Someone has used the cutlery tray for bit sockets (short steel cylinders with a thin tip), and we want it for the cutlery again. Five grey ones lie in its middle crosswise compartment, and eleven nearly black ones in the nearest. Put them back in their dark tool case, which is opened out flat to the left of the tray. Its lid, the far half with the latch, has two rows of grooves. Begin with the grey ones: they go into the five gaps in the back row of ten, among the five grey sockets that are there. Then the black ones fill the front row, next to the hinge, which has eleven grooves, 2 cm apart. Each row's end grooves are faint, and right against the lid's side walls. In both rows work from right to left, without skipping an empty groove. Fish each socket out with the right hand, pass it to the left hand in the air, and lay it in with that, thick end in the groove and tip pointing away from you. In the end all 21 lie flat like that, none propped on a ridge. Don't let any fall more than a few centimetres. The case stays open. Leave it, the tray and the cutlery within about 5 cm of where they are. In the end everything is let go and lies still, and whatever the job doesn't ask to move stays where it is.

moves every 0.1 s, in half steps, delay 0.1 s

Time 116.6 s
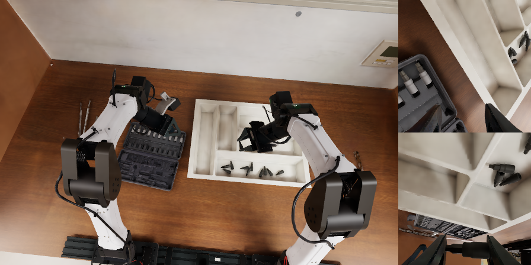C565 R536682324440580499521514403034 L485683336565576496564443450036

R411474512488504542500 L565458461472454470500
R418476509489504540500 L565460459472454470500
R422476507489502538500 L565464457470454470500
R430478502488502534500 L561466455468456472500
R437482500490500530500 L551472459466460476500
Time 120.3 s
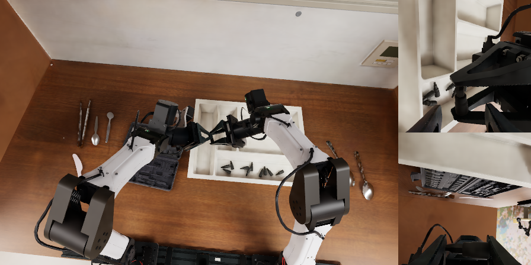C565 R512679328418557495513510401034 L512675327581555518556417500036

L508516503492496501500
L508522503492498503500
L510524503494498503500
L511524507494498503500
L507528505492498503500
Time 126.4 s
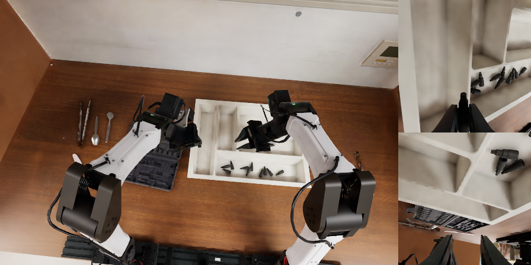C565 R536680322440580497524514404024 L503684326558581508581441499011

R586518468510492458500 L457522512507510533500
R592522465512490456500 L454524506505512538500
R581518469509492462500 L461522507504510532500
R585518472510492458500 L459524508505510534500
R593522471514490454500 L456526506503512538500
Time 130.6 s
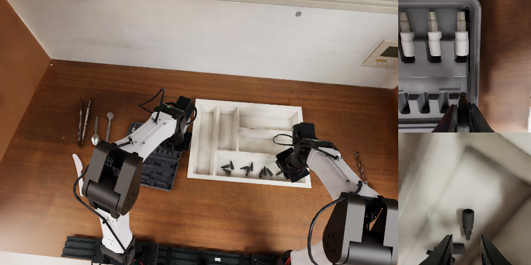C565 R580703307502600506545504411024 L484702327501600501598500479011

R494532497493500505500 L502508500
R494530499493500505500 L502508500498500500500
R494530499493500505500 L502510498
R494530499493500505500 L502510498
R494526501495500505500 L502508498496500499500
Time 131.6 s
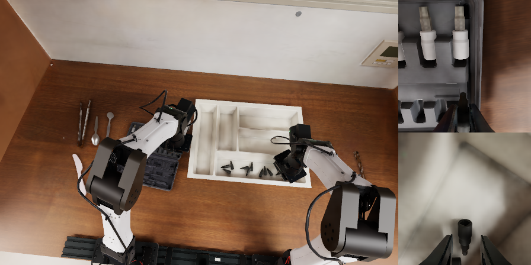C565 R579708307502600501545500411024 L484705327500600499598500479011

R494518501
R494518501
R494514501
R496506503
R497502505
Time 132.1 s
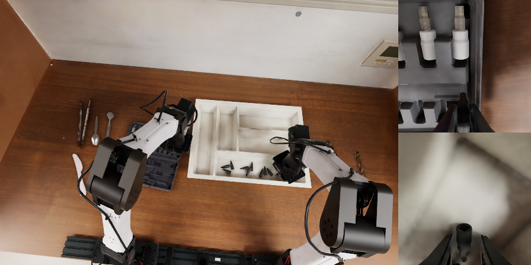C565 R579710306501600500545499411024 L484705327500600499598500479011

R499500504
R499500504 L501498504
L501498504
L501498504
L501498504
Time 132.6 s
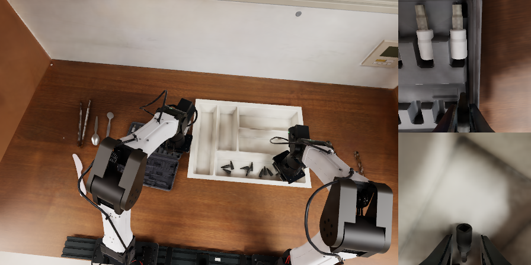C565 R579710306500600500545499411024 L484705327500600498598499479011

L501496504
L501496504
L501496504
L501498504
L503498504
L503496504
L501498504
L500498502
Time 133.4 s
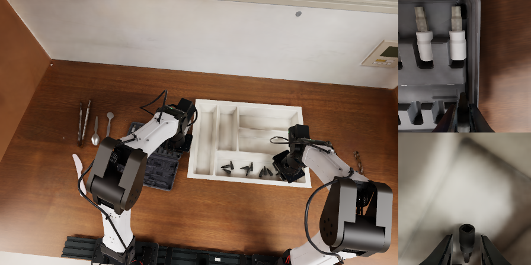C565 R579710307500600500545500411024 L484705327500600499598499478011

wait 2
R500500500500500500495 L498500500
R500500498500500500495 L496500501
R500500498500500498490 L496500501
R501500496498500498491
R501500494498500498493 L496500501500500502514
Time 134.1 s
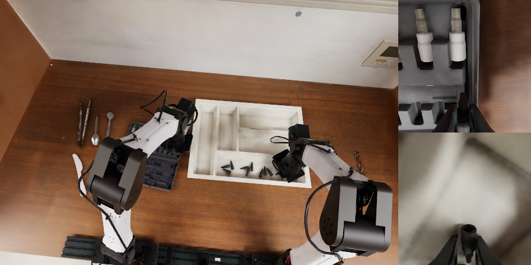C565 R579710308499600501545501411014 L484705327501600499598499478011

R503500495498500498494
R501500496500500498495 L496500501500500502496
R501500496500500498495 L496500501500500502490
R501500496498500498505 L498500500500500500495
R503500495
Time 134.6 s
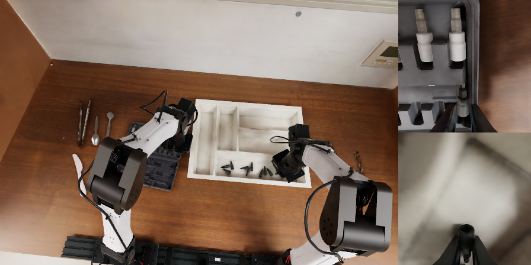C565 R579710308499600501545501411011 L484705327501600499598499478014

hold
hold
hold
hold
hold
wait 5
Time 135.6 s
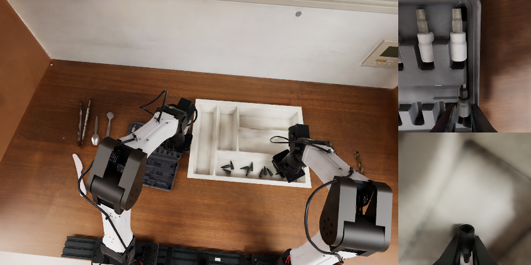C565 R579710307500600500545500411011 L484705327501600499598499478014

hold
R499490504506500499500 L500488502504500499500
R499478508510500499500 L501478506506500499500
R501446510518500498500 L503452508510500497500
R502416512524500499500 L506424511513500494500
R486396514527502502500 L512414513524506497540
R474394516523504507500 L520414511534514497540
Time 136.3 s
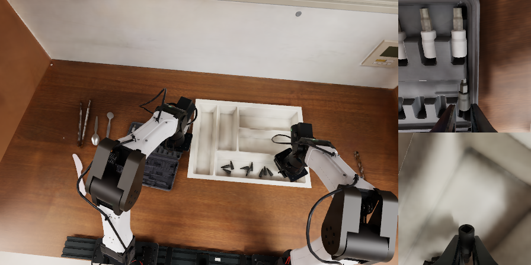C565 R580704307502600505545503411011 L484702328501600500598499478024

R476424519517504508500 L513436504528514500524
R456438536508510517500 L519456489529520506506
R438448537496516529500 L517472479530524510500
R423456543491522538500 L523472473536528513500
R415468542486524544500 L521464475540530513500
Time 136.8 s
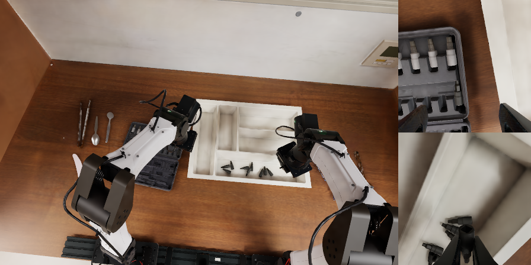C565 R576692309498600502540503408011 L488692330503598521595504468058

R410470538484526547500 L519464475540530515500
R406468539484528547500 L517466476541528517500
R404466539484530547500 L517472476539528517500
R402466538482530547500 L517474476539528517500
R404466537482530549500 L517474477541528517500
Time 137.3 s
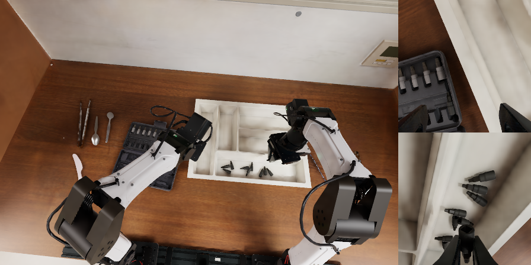C565 R564688313477596487526493404011 L495687327505588547586520454058

R404466535480530549500 L517474476541528517500
R402464536480530549500 L517474476541528519500
R400464536478530549500 L515476476541528519500
R400464534478530549500 L517478476541528519500
R401462532476530550500 L515480474539526521500
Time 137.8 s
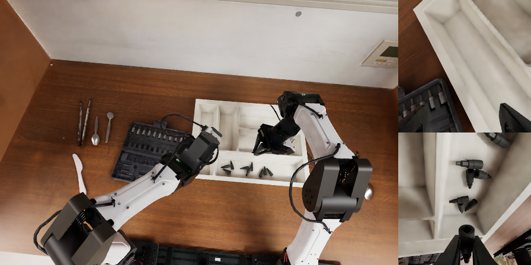C565 R550686318453585477513480403011 L502683325512572569575539447058

R401460532476530550500 L517480476539526521500
R402460534476530550500 L517482476539526521500
R401460532474530550500 L517484476539528521500
R403458529473532550500 L519486475539528521500
R425460524481524541500 L509492479525520519500
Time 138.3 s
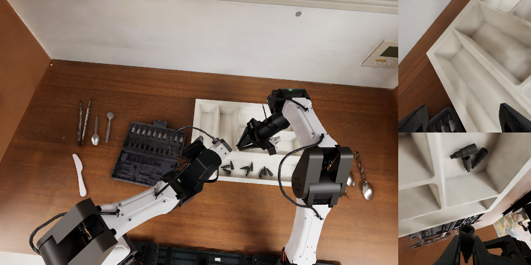C565 R536684323432568472504465406011 L509678324522550584563558448058

R431460524483524539500 L507498479523518519500
R435460523485522536500 L512498482524518515500
R438464523484520534500 L511504480520516515500
R442468520486516530500 L510518483513514518500
R448470521490514528500 L510522485510512517500
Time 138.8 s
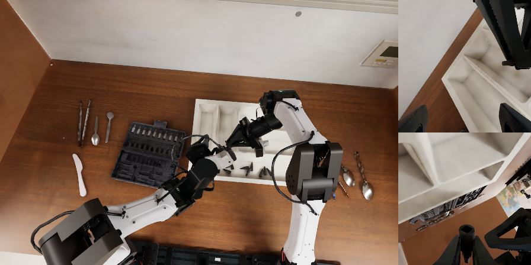C565 R527682324420553473499454411011 L513674323529535589555570454058

R454470520493514525500 L510520485508510513500
R458470518495512523500 L508522483506510513500
R465472513495510521500 L504522483503508510500
R467474509496508519500 L504522487501506508500
R465478509498506516500 L507522489499506508500
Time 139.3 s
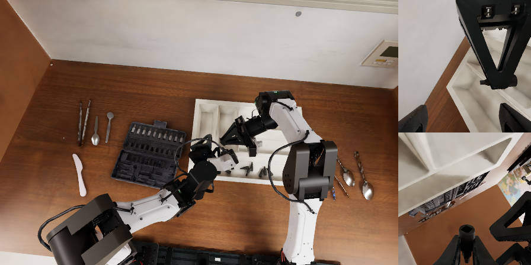C565 R522681327415547475498451413011 L515674324532530590550576457058

R462480505496506515500 L511520492499506506500
R466480503496506515500 L511514492499506504500
R474480500494506515500 L509510491
R481478496494506515500 L507504491
R482476498496504515500 L507502491
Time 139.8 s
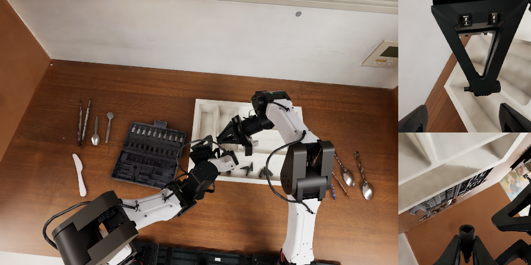C565 R519682328415546476498452413011 L515676324531532590546577457058

R482476498498504514500 L507502491
R482476500498504514500 L507502493
R484478498498504512500 L507502493
R488480500499502508500 L507502493
R494482501 L505502493
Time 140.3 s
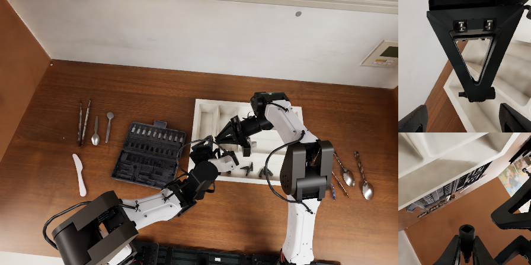C565 R517681327412542477498449414011 L516676323532532589546577456058

R498486502 L501502496
R500488502
R500490500
R502490500
R502490500
R502492500
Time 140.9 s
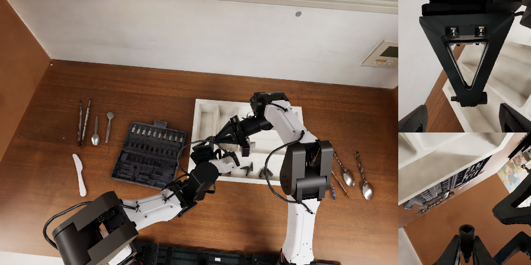C565 R517680327412541477499449414011 L516676323533532589546577456058

R500496502
L498504498
hold
hold
hold
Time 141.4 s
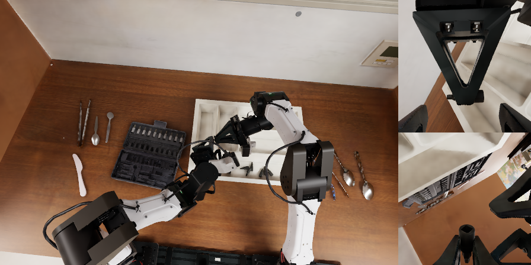C565 R517679327411541477499449414011 L516677323533532589546577456058

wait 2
L501502504499498496500
L503504506499496492500
L505508509498492486500
L506514513495488480500
L506512513495488480500
L504504514496488482500
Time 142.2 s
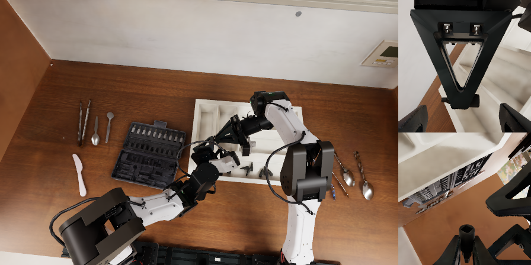C565 R517679327412541477499450414011 L517678324533530589552573456058

L504498518498490486500
L507492523501492490500
L507490521501494492500
L507484525503494494500
L508482527503496494500
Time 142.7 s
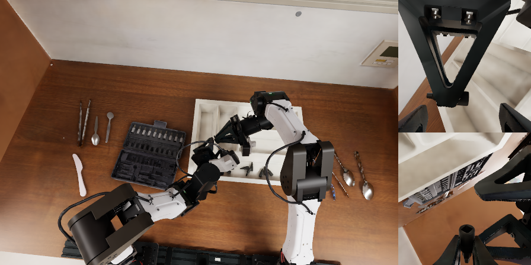C565 R517679327412541477499450414011 L518681324532531589557569455058

L509482525503496494500
L507484525503496495500
L505482524503496495500
L505482524503496495500
L503482524503496495500
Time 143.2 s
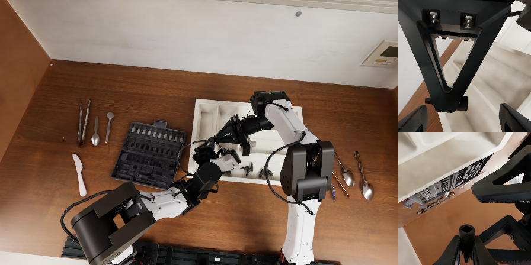C565 R517679327412541477499450413011 L518681325532531589557569455058

L503482524503496495500
L505482522503496495500
L505480522503496495500
L505480520503496495500
R499502494 L502482516503498495500
R497502492 L502486512
R497504490 L501488510
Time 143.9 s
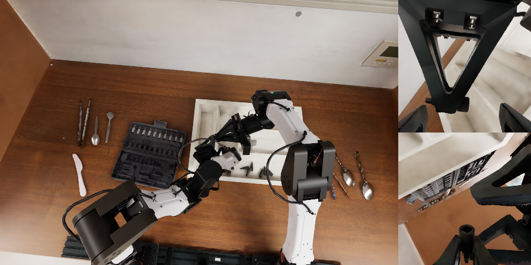C565 R517678329411541479498451413011 L519681326532531590558569456058

R497506490 L501490508
R497506490 L501488508
R497506490 L499490508
R497506490 L499488508
R497506490 L499488508
R497506490 L499490508
R497506490 L499490508
R497506490 L499490508
R497506490 L499490508
R497506490 L499490508
R497506490 L499490508502498498514
R497506490 L499490508502498498514
R496508488 L499488508504496497508
R501508496 L497506492
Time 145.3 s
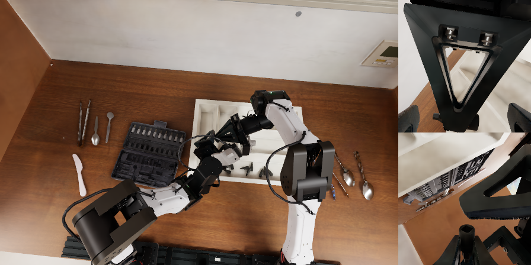C565 R516678328411540478499450413011 L520678329532528591560568458072

R508508499 L496514486
R508506501 L496516488
R508506501 L494516489
R506504501 L494516489
R504504499 L497514490497504508500
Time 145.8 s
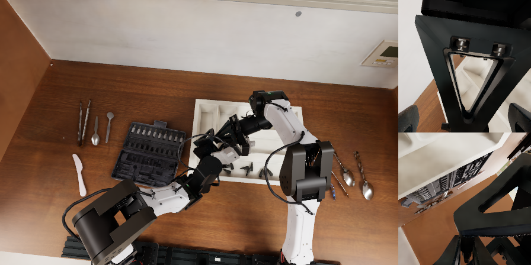C565 R516678327412541477500450413011 L519678329531528591561568459072

L499508492498508512500
L501504494500510514500
L503498495502510516500
L502494498502510514500
L502490500502510512500
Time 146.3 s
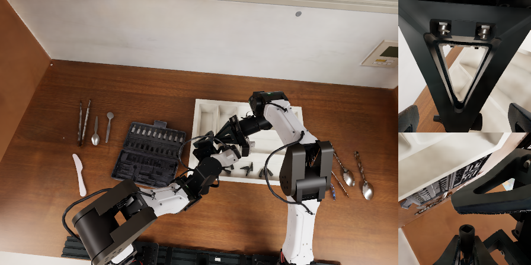C565 R516679327412541476500450414011 L518680328530531590555572457072

L504486499503508506500
L504480501502506502500
L502480502
L502478502
L505476503503504495500
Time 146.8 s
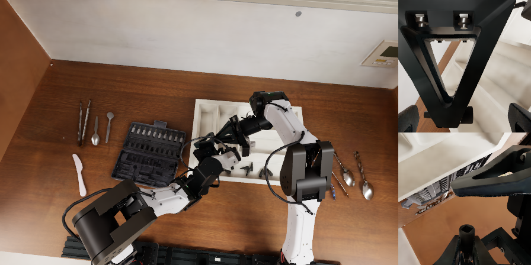C565 R516679327412541477499450414011 L518682328531533589549575455072

L504480501
L502488502
L500492502
L501494504
L499496504
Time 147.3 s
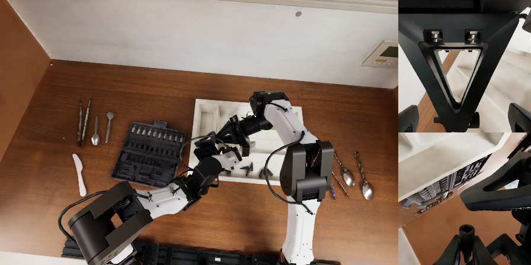C565 R516679327412541477499450414011 L519679327533532589549574455072

L499498504
L499498504
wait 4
L502498500500500500495
L502498500500500500495
L502498500500500500490
L502498500500500500490
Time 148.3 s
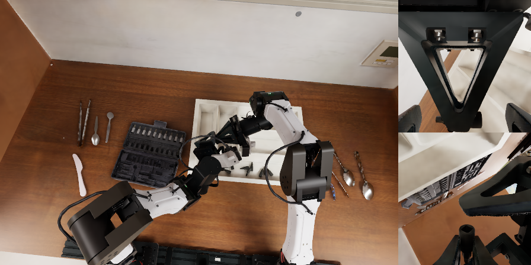C565 R516679327412541477499450414011 L519679328533532589550574455066

L500498502500500500490
L502498500500500500490
L502498502500500500490
L500498502500500500490
L500498500500500500490
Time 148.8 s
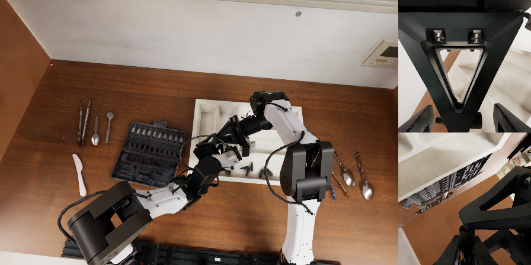C565 R516679327412541477499450414011 L519679328533532589549574455047

L500500500500500500490
L500498500500500500490
L500500500500500500490
L502502498500500500490
L502502498500500500495
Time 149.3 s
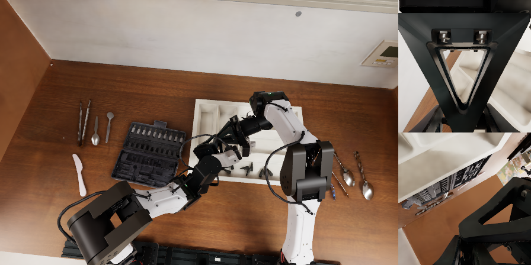C565 R517679327412541477499450414011 L519679328533532589550574455034

L502502498500500500495
L500502498500500500495
L500502500500500500505
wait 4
R498498500500500502514
R498498500500500502510
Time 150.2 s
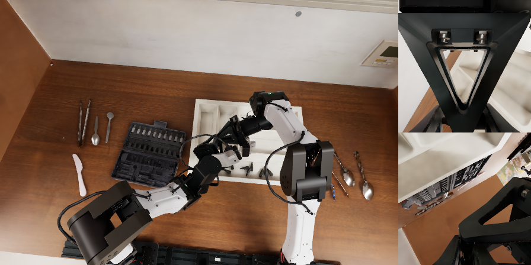C565 R516679327412541477499450414014 L519679328533532589550574455033

R498498500500500502505
hold
hold
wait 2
R512496502 L488508498
R525490507 L477512495496500503500
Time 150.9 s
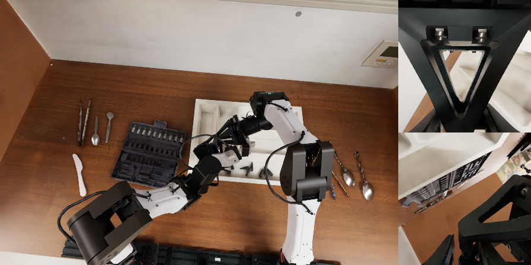C565 R516679327411540477500450414022 L519678328533531589550574455033

R545494504507498489500 L465522493485506512500
R559504506513496480500 L451528493476510519500
R566516493518494467525 L445526495469514522500
R569516485522490457525 L455518494468520520500
R569512476526490452511 L465510497468522518500
